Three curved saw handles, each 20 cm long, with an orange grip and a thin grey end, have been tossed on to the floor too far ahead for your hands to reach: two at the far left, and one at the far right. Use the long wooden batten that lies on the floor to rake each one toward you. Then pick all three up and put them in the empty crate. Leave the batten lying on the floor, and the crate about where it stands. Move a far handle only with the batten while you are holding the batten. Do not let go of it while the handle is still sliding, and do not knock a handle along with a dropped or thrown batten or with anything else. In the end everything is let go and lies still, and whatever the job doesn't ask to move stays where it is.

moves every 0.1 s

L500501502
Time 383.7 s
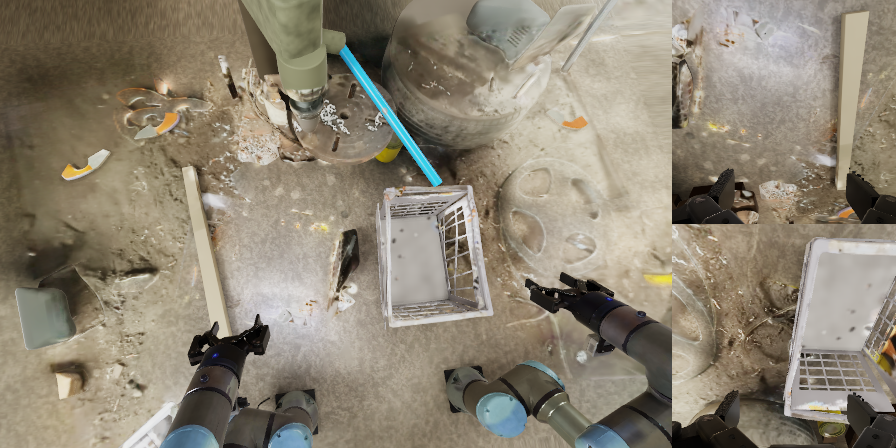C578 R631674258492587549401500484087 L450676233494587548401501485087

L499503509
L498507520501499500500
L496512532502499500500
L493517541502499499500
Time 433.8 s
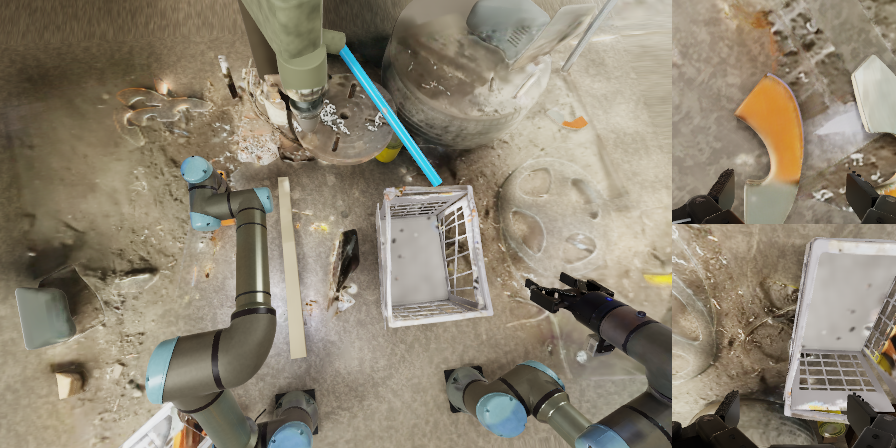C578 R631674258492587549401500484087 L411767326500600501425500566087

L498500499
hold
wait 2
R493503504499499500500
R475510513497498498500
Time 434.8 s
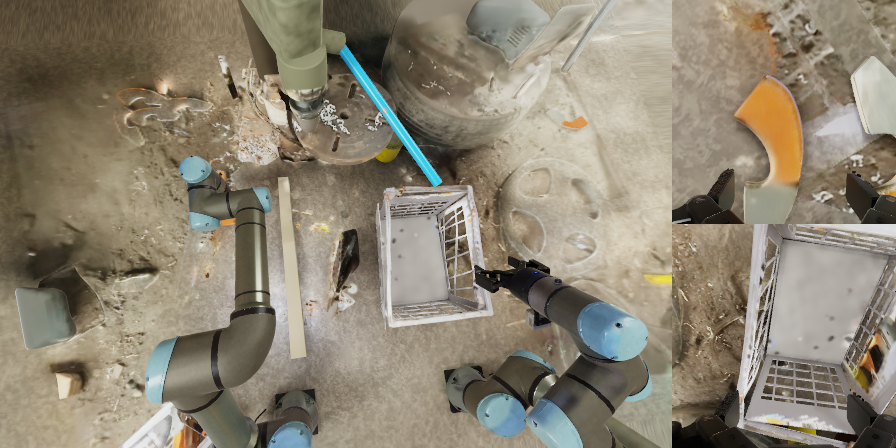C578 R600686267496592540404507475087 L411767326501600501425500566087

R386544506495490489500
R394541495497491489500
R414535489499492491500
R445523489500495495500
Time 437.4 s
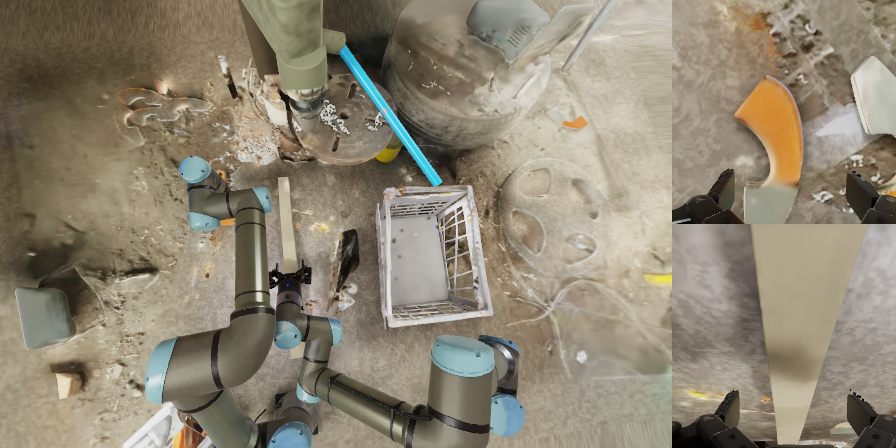C578 R468766272491571570401500487087 L411767326501600501425500566087

R497503499
hold
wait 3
R500506500
R500512500
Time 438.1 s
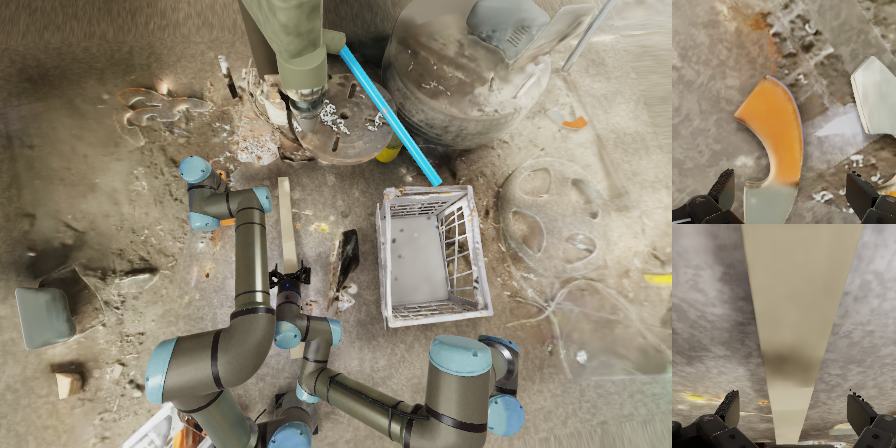C578 R468768272491571570401500487087 L411767326501600501425500566087

R500517500
R501517500
R501517500
R501516500
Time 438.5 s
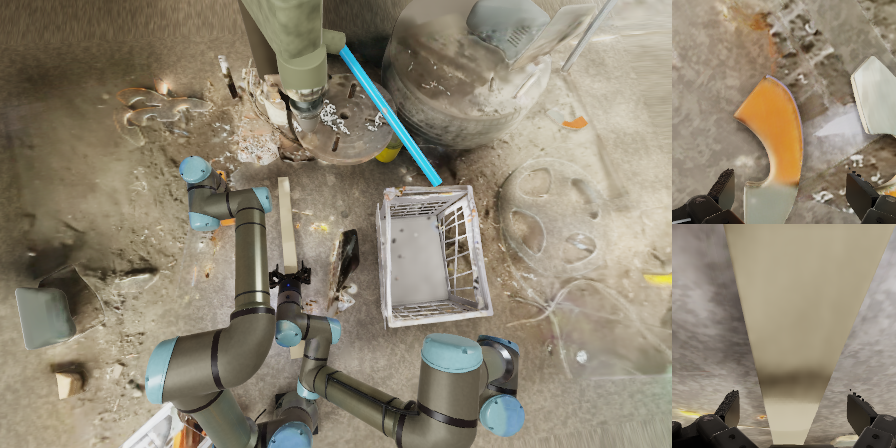C578 R468774272491571570401500487087 L411767326501600501425500566087

R501515500
R501509500
R501507500
R501505500
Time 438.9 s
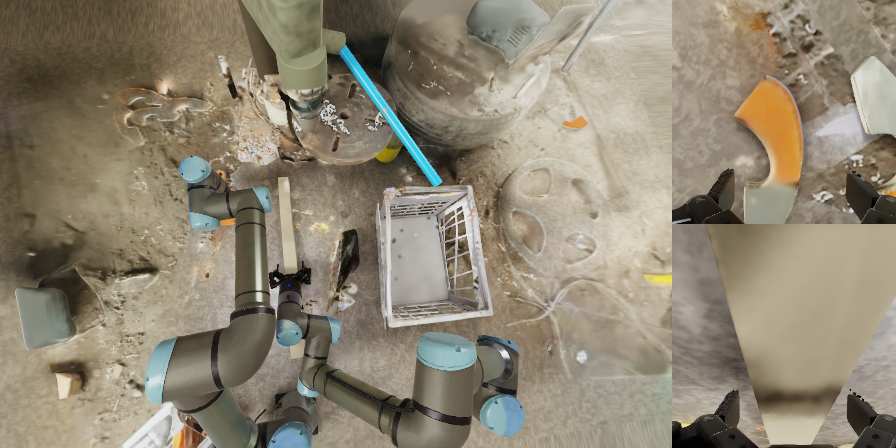C578 R468777272491571570401500487087 L411767326501600501425500566087

R501504500500500499460
R500501500500500499460
R500500500500500499460
R500500500500500500460
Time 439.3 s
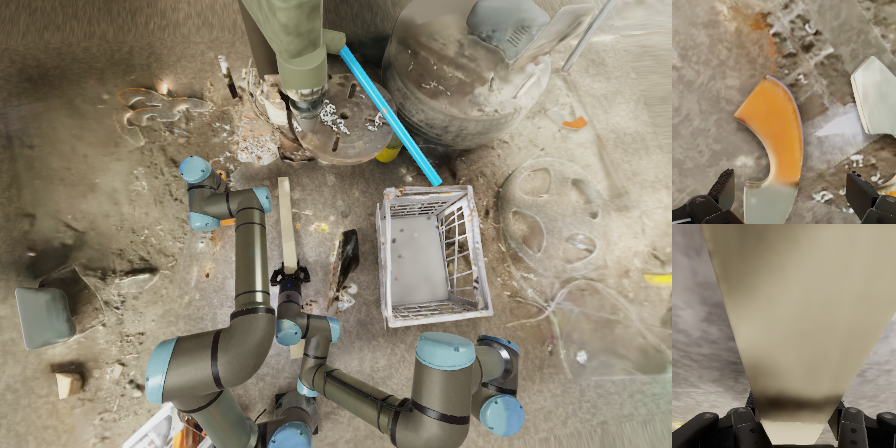C578 R468777272491571570401500487054 L411767326501600501425500566087

R500500500500500500460
R500500500500500500460
R500500500500500500460
R500500500500500500460
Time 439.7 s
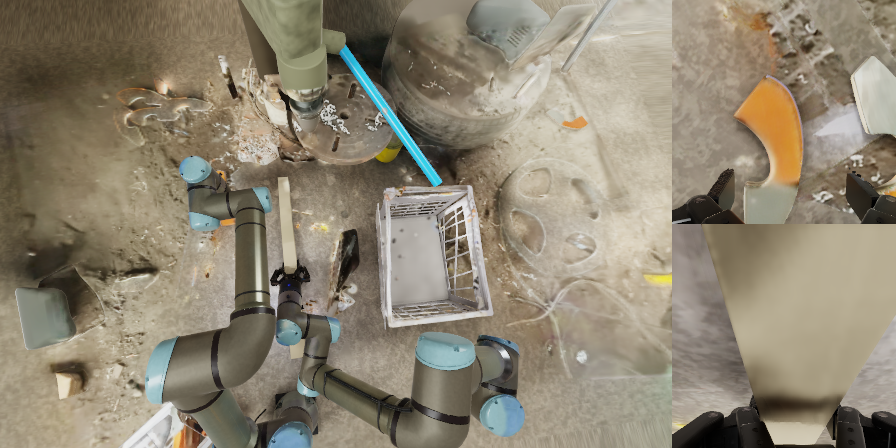C578 R468777272491571570401500487049 L411767326501600501425500566087

R500494500
R500488500
R500482500
R499479501
R499479501
